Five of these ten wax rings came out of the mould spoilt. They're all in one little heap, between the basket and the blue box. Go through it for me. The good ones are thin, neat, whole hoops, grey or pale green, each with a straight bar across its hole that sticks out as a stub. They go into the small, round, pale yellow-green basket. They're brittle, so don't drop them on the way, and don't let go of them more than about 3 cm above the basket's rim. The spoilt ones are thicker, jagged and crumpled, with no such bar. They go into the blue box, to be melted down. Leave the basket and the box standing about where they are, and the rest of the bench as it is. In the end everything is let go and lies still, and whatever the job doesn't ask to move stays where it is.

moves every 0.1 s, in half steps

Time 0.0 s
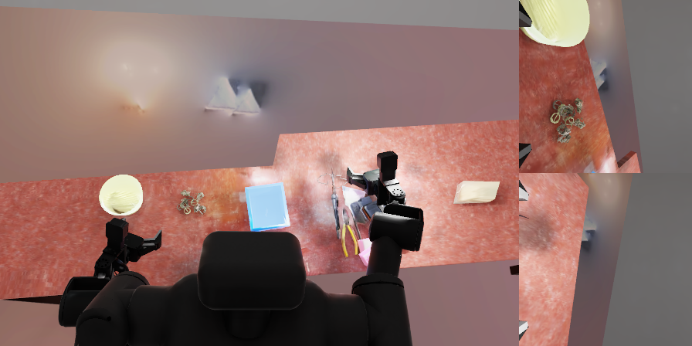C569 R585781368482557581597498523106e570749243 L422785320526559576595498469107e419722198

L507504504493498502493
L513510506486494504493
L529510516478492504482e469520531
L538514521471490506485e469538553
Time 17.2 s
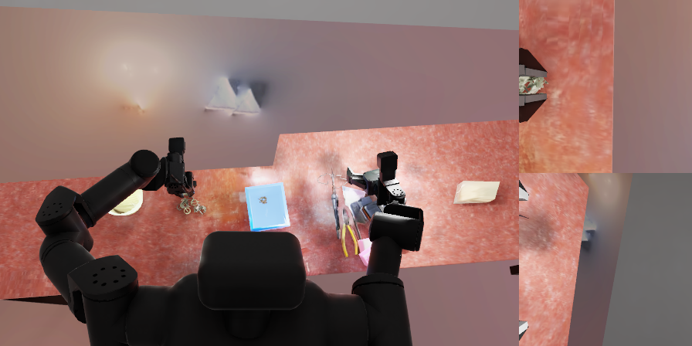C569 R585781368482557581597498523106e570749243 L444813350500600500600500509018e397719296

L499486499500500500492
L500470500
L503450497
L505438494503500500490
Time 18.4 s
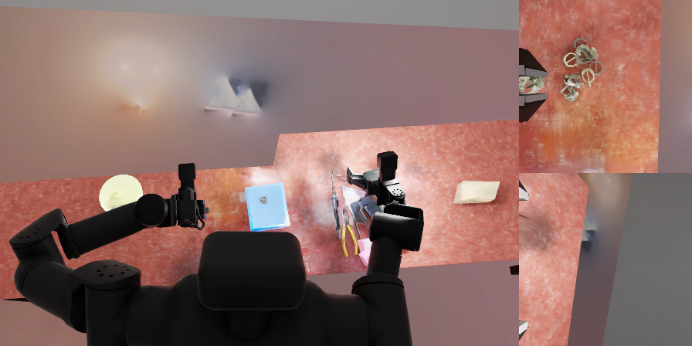C569 R585781368482557581597498523106e570749243 L456800329499599517600499509018e386718281

hold
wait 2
L518492500500500497490
L537482498
L572464501500500492490
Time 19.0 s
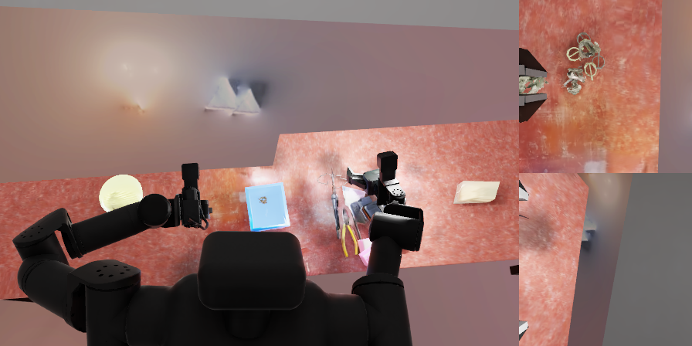C569 R585781368482557581597498523106e570749243 L458798329499599516600499509018e387719282

L596452501498498487490
L615450501499498486490
L625454502498500485490
L633472499498500485490
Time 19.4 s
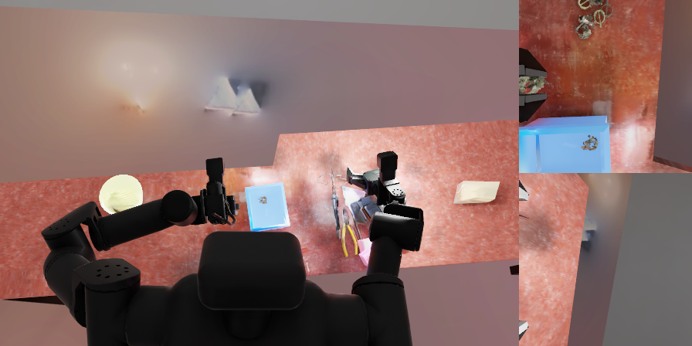C569 R585781368482557581597498523106e570749243 L484788329509599514599489511018e400727289

L633486502498500485490
L624498497495500487490e585528537
L612502499497498489490e581518536
L584530500500500492490
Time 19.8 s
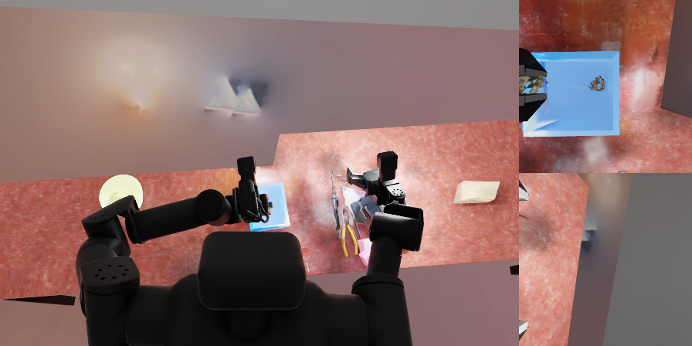C569 R585781368482557581597498523106e570749243 L508789328518598513597480512018e416734295

L558554499
L524576497
L510586495
L498574496
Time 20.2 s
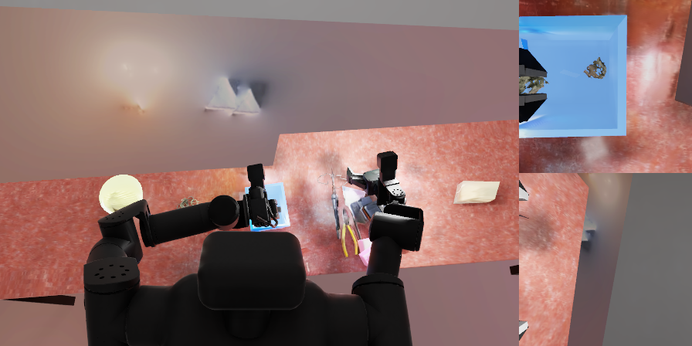C569 R585781368482557581597498523106e570749243 L513803329519597513597479512018e422736294

L500554494
L501526496499500499530
L500510497499500499530
L501502499499500499522
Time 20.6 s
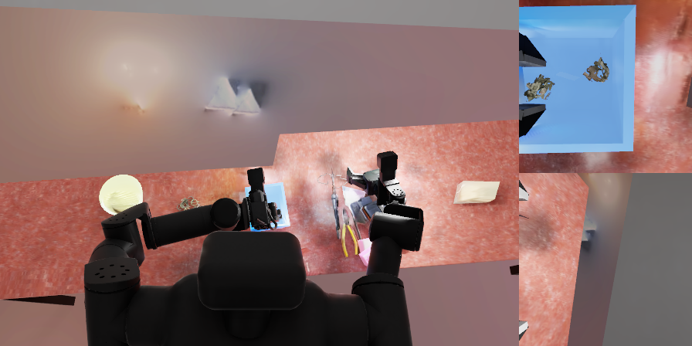C569 R585781368482557581597498523106e570749243 L513808328519597512597479512043e423737293

L500502500500500500506
hold
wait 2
L501482499
L501462499
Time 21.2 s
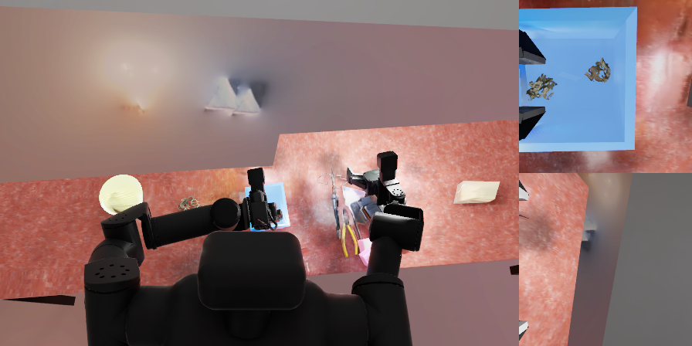C569 R585781368482557581597498523106e570749243 L513806328519597512597479512046e423737294

L497434503500502500500
L493414507
L478426512501516501500
L462446512503528503500
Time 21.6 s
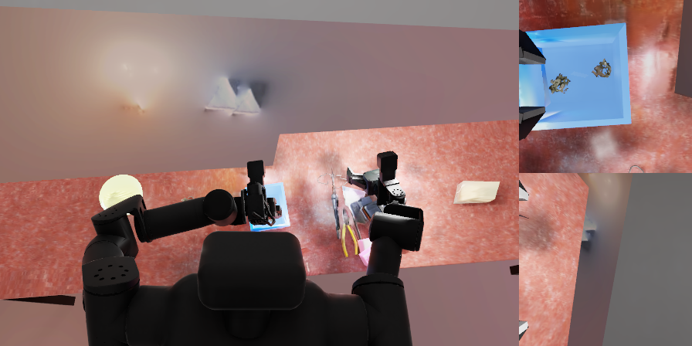C569 R585781368482557581597498523106e570749243 L510792327519598509598480504046e418733297

L436470523505536507500
L426486522503546508500e448434542
L415496525503548511500e454428542
L414496527505550513500
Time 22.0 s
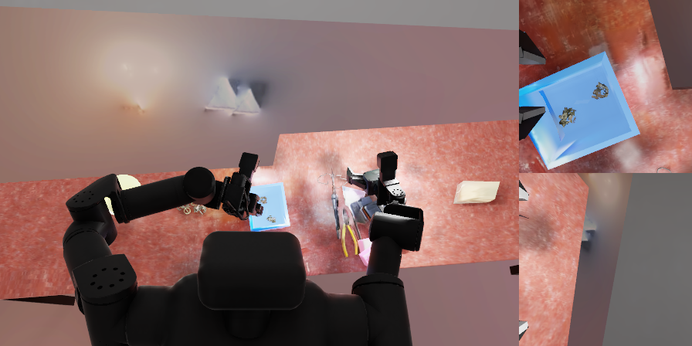C569 R585781368482557581597498523106e570749243 L495790330516599504594486470046e409721304

L411498524503552511500
L406500526503552511500
L398508529503550511500
L391514528503550511500
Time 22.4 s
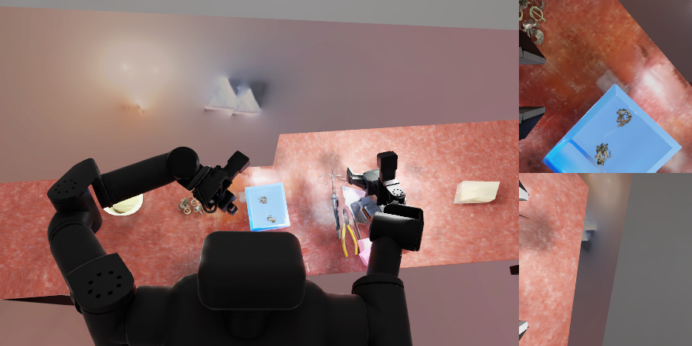C569 R585781368482557581597498523106e570749243 L476792334511599500576492435046e403711307

L382520529503548511500
L381522527503548511500
L388520525502546510500
L392520521502546510500
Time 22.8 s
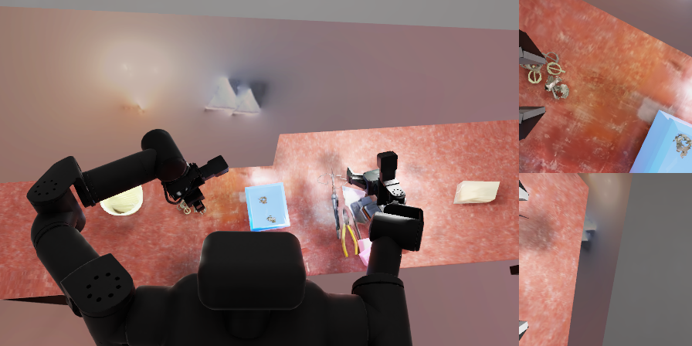C569 R585781368482557581597498523106e570749243 L453797339504600499550497413046e396706306

L412534514502538510500
L434548508502528507500
L466548499499514504500
L483542498
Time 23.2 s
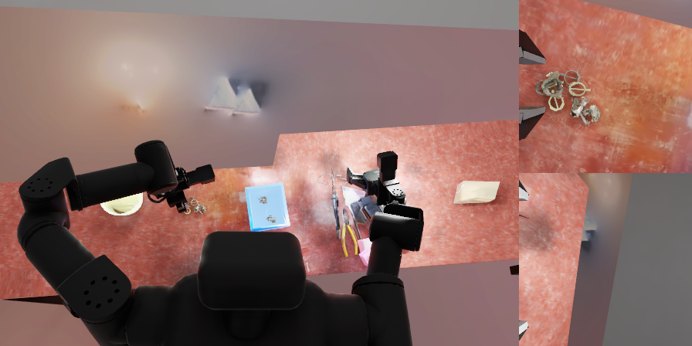C569 R585781368482557581597498523106e570749243 L442806341500600500535500406046e393701304

L499522501
L500508497
hold
hold
L504504501
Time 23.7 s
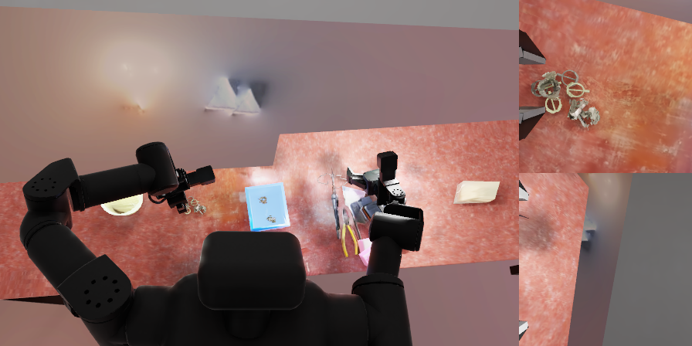C569 R585781368482557581597498523106e570749243 L441808341500600499535499406046e393702305

L504510501
L503512500
L500508500
L500508500
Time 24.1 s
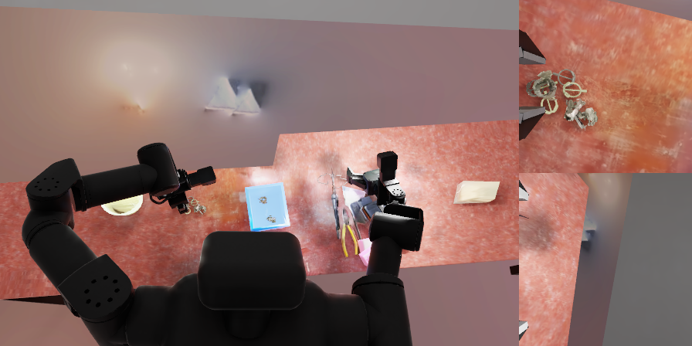C569 R585781368482557581597498523106e570749243 L442809341500600499535499406046e394703305

L500510500
L500512500
L500508500
L501508499
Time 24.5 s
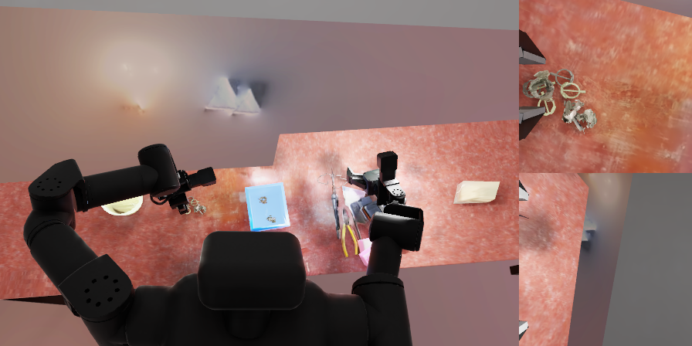C569 R585781368482557581597498523106e570749243 L442811341500600499535499406046e395704305

L501510499
L500512500
L500508500
hold
